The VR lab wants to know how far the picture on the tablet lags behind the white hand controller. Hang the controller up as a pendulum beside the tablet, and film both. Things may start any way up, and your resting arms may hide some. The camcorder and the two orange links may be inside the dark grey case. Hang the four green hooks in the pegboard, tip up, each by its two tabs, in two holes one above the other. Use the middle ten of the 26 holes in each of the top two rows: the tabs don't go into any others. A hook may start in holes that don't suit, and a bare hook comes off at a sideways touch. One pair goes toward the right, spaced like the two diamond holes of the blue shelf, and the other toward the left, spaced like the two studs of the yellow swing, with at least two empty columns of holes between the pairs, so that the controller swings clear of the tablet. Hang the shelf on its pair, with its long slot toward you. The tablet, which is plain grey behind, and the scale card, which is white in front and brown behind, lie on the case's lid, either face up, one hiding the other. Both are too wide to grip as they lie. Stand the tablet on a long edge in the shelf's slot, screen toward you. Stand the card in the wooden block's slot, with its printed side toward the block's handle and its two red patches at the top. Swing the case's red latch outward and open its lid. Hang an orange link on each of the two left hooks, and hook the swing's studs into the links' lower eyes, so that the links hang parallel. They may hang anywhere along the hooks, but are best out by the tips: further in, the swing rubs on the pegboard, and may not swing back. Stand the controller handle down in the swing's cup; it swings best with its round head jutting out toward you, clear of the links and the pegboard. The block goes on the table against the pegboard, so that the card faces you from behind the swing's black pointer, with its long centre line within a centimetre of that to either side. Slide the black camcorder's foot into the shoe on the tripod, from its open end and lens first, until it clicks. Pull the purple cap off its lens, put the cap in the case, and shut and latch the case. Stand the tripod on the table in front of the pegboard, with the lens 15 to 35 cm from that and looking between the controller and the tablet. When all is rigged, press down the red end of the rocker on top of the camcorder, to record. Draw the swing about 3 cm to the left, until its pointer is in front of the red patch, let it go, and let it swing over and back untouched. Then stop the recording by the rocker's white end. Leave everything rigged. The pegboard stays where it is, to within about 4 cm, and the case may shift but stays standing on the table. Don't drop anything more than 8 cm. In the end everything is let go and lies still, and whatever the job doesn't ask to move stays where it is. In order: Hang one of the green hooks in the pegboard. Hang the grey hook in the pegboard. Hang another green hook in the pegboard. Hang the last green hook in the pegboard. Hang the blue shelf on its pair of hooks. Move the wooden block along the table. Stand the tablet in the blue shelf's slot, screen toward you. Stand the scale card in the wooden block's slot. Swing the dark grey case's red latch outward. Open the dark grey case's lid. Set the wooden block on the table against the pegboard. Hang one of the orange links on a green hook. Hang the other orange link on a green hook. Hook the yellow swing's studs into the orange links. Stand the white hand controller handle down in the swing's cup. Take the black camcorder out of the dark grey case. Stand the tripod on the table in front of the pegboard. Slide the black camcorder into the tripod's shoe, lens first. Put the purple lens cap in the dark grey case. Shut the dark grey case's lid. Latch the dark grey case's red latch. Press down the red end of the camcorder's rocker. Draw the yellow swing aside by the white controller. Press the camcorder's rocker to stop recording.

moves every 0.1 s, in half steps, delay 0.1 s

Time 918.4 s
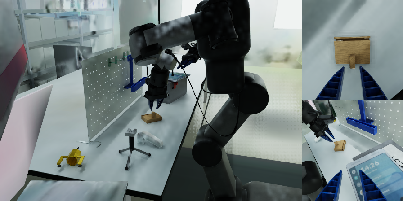C518 R548585645426537444457539582033e611501654 L503618565488597523588500547029e491525493

R548532477441566494500e577560468
R541528484442568500500
R537526484440566502500
R531528485438564504500
R527530487438562506500
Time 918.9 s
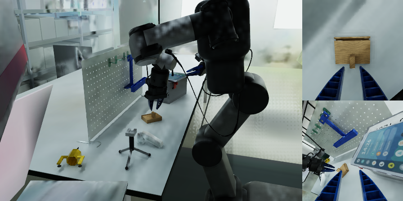C518 R556591642402514484502580560033e627516643 L503618565488597523588500547029e491525493

R518528496437560511500e562568423
R512528501435560515500e558566416
R504520518448552518500
R496518521454542517500
R489512533463534516500
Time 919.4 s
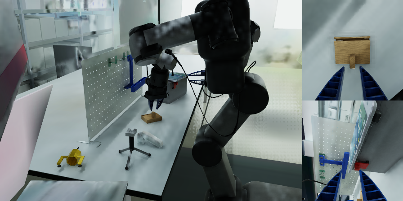C518 R558597645403503523507599513033e636529630 L503618565488597523588500547029e491525493

R484508536472528517500e508536457
R488504523487514509500e507524469
R501502512498506502500
R504504504
hold
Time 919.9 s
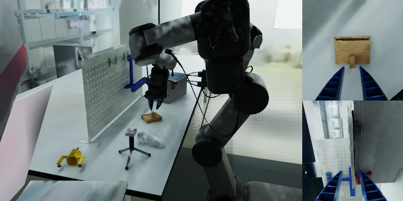C518 R556598649406500535500600500033e637535624 L503618565488597523588500547029e491525493

hold
hold
R481504508500502498500
R461504514500504500500
R457498515
R467498512
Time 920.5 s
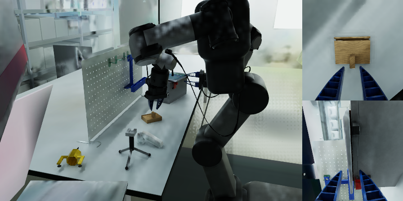C518 R551599651407500536500600500033e636536624 L503618565488597523588500547029e491525493

R475498511e499506492
R477498508e501506492
R489498507
R496500502
R498500500500502500468
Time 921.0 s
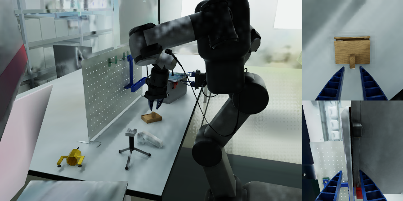C518 R546598653407500536500600500033e635537623 L503618565488597523588500547029e491525493

R498500500500502500468
R498498500500500500482
R500500500500500498494
R500502500500500498494
R502502500500500500494
